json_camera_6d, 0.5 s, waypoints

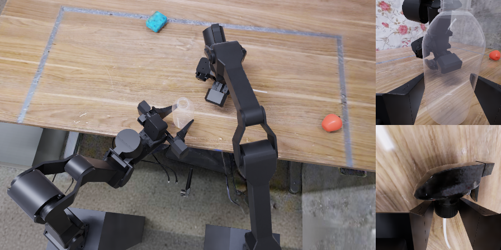R 133 -141 877, 26 10 96, 39 -92 -1, 28. L -15 -30 758, 74 -60 30, 67 70 -24, 55. Camera 812, 2 -34 -94
{"right": {"position": [0.133, -0.141, 0.877], "rotation": [-0.882, -0.379, 0.279, 0.391, -0.920, -0.013], "gripper": 0.028}, "left": {"position": [-0.015, -0.030, 0.758], "rotation": [0.062, -0.377, -0.924, 0.668, 0.704, -0.242], "gripper": 0.055}}

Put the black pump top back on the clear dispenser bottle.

{"right": {"position": [0.095, -0.149, 0.736], "rotation": [-0.753, -0.630, -0.189, 0.658, -0.721, -0.218], "gripper": 0.000}, "left": {"position": [-0.015, -0.030, 0.758], "rotation": [0.072, -0.375, -0.924, 0.661, 0.712, -0.238], "gripper": 0.015}}
